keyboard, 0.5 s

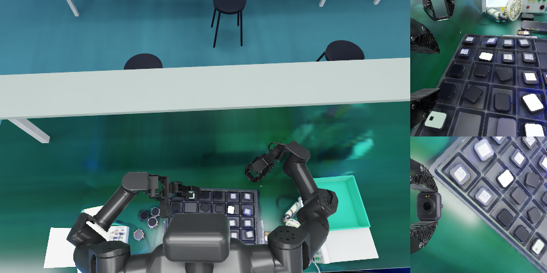R 228 1323 381, -38 90 -20, -60 -8 79, 43. L -56 1283 283, 71 71 4, -70 71 -10, 51. Camera 1410, 0 91 42, 100 1 0

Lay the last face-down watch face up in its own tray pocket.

R> a98 r58 s48 k17 e13 j25 x11 L> d10 r39 s8 k1 q4 l21
